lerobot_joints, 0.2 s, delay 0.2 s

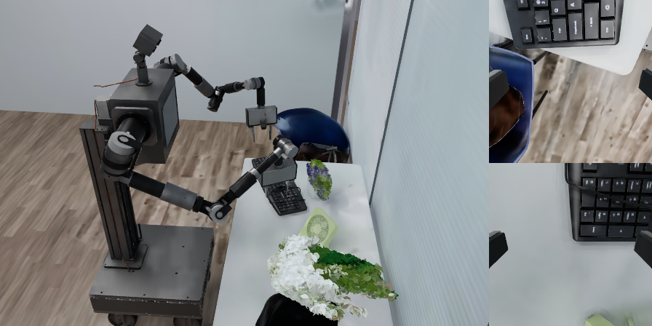R joints 155 -90 -125 -64 45 112 -71, 604 -82 125, 0 18 -98, 93 35 7, 82. L joints -117 -56 126 -120 -52 106 21, 526 365 121, 5 -17 -98, -96 -29 0, 82. Torso joints 548. Base. Camera 572 -1564 1285, -6 82 -56, 100 7 0
{"right_j1.pos": 155.0, "right_j2.pos": -90.2, "right_j3.pos": -125.1, "right_j4.pos": -64.0, "right_j5.pos": 45.5, "right_j6.pos": 112.1, "right_j7.pos": -70.7, "right_grip.pos": 100, "left_j1.pos": -117.3, "left_j2.pos": -56.5, "left_j3.pos": 125.7, "left_j4.pos": -119.6, "left_j5.pos": -52.0, "left_j6.pos": 106.3, "left_j7.pos": 21.1, "left_grip.pos": 100, "t1.pos": 548.0, "forward.pos": 0.0, "left.pos": 0.0, "turn_left.pos": 0.0}

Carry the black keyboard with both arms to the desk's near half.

{"right_j1.pos": 154.9, "right_j2.pos": -90.2, "right_j3.pos": -125.1, "right_j4.pos": -64.0, "right_j5.pos": 45.4, "right_j6.pos": 112.1, "right_j7.pos": -70.7, "right_grip.pos": 100, "left_j1.pos": -117.3, "left_j2.pos": -56.5, "left_j3.pos": 125.7, "left_j4.pos": -119.6, "left_j5.pos": -52.0, "left_j6.pos": 106.2, "left_j7.pos": 21.1, "left_grip.pos": 100, "t1.pos": 547.9, "forward.pos": 18.5, "left.pos": -1.5, "turn_left.pos": 0.1}
